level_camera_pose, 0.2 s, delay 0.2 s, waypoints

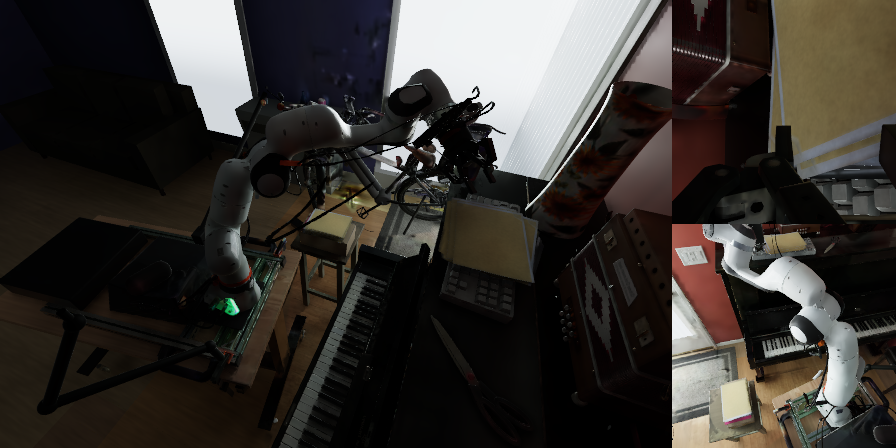R 359 441 588, 36 46 -81, -51 83 24, 50. Camera 1102, 0 70 71, 100 0 0
R590610397536546419449583524050

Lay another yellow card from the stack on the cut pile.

R577610412534548419449581527074
